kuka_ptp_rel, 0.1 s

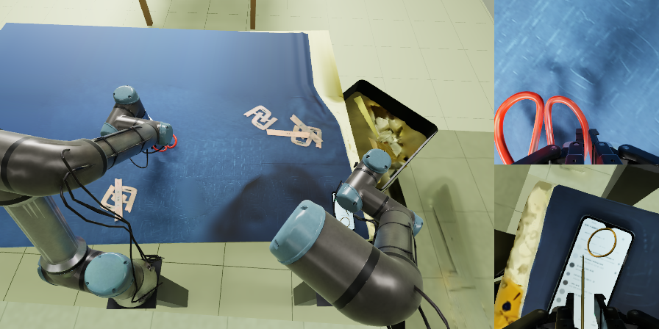R joints 49 -109 151 -132 -90 -57, 280 -418 48, 0 0 -100, -27 96 0, 26. L joints 77 -71 113 -133 -90 -46, 546 363 42, 0 0 -100, -56 83 0, 9. Camera -120 -37 1059, 49 0 -87, -1 -100 0

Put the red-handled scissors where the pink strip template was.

R: GRIP(26.0)
L: PTP_REL {A1 -3.09, A2 0.61, A3 -0.93, A4 0.63, A5 0.05, A6 -0.60}
L: GRIP(0.0)
